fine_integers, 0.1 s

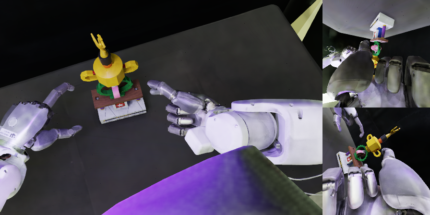R 447 -55 208, 66 75 7, -20 8 98, 72, tips -39 -54 204, -36 -137 202, -14 -76 99, 6 -79 90, 22 -88 79. L 508 135 138, 25 -70 -67, 85 -18 50, 83, tips -57 51 198, -55 148 198, -18 73 100, 1 74 93, 22 80 85. Camera 187 29 789, 35 -14 -93, -37 -93 0
44661,-5482,20763,4551,17287,17145,7151,-3925,-5420,20437,-3619,-13700,20229,-1361,-7635,9949,592,-7902,9019,2224,-8779,7922,50817,13532,13764,19286,12866,-2534,8274,-5681,5124,19783,-5505,14810,19848,-1825,7330,9994,100,7418,9303,2157,8033,8534

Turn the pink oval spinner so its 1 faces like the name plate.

44651,-5011,19509,6404,16885,17507,7422,-3899,-5493,20437,-3577,-13615,20227,-1361,-7635,9948,592,-7902,9019,2223,-8780,7922,50878,13415,13948,19271,12848,-2521,8527,-5667,5169,19791,-5473,14740,19861,-1826,7331,9994,107,7407,9315,2157,8033,8534
